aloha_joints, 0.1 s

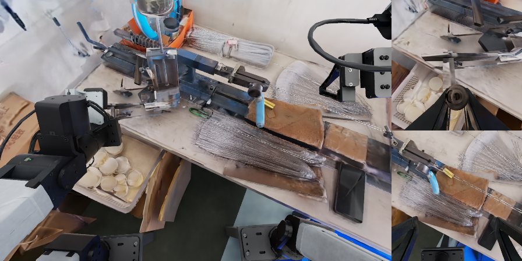R joints -20 75 97 -86 -7 -17, 254 -298 261, 45 -3 -89, -3 -100 2, 97. L joints -8 61 30 -11 -6 -6, 312 207 72, 74 1 -67, 2 -100 0, 20. Camera 57 5 508, 45 -6 -89, -6 -100 3
[-0.134, 1.070, 0.531, -0.200, -0.107, -0.101, 0.20, -0.344, 1.313, 1.690, -1.502, -0.125, -0.295, 0.99]

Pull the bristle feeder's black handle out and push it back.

[-0.024, 1.045, 0.517, -0.207, -0.034, -0.028, 0.15, -0.361, 1.316, 1.733, -1.528, -0.177, -0.321, 1.00]
